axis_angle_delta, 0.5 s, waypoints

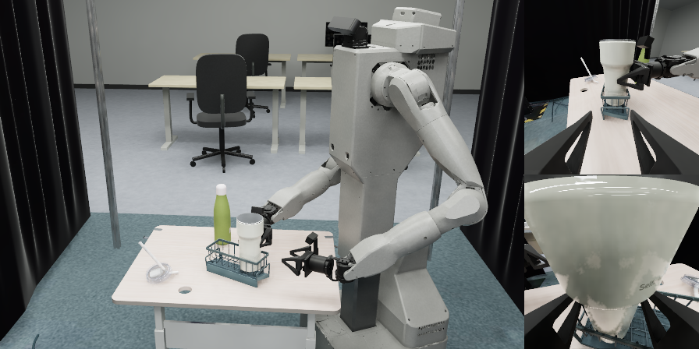R 526 84 146, 61 79 -8, 79 -61 0, 80. L 430 224 142, 65 -76 -5, -76 -65 -1, 58. Camera 1021 1658 1012, -30 -89 -34, -95 32 0

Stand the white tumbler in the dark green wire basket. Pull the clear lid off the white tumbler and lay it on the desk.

right position: 0.1 0.1 0.0; rotation: 0.06 -1.00 -0.02 0.3; gripper: 9.0
left position: 0.0 0.0 0.0; rotation: -0.23 -0.95 -0.20 0.1; gripper: 5.8
